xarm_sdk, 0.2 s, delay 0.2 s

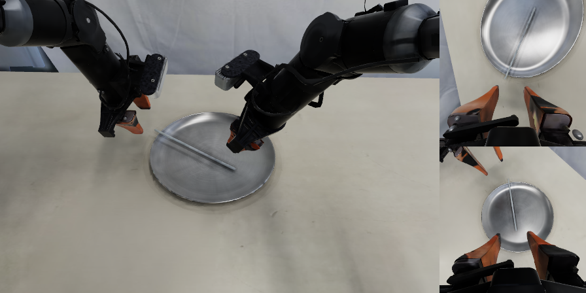R 363 -53 117, 28 39 -87, 82 -57 1, 54. L 434 141 95, 26 -23 -94, -94 15 -30, 45. Camera -17 -7 468, 71 -1 -71, 0 -100 2
right.set_servo_cartesian([363.4, -53.3, 116.8, 179.7, -29.0, 55.1])
right.set_gripper_position(460)
left.set_servo_cartesian([434.0, 141.2, 94.9, -162.1, -10.1, -102.2])
left.set_gripper_position(387)

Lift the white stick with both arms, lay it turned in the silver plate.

right.set_servo_cartesian([380.9, -28.4, 96.6, 180.9, -28.5, 60.5])
right.set_gripper_position(443)
left.set_servo_cartesian([456.8, 120.4, 60.4, -166.3, -4.7, -119.8])
left.set_gripper_position(363)
